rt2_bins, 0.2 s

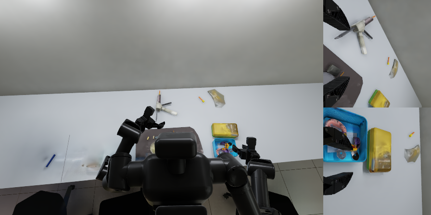R 253 -488 110, 64 -4 -77, -6 -100 0, 55. L 452 69 224, 55 -55 -63, -71 -71 0, 105. Camera -150 45 1363, 52 0 -86, -4 -100 -2

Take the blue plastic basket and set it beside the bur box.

0 121 128 143 127 127 128 21 128 128 128 128 128 128 0
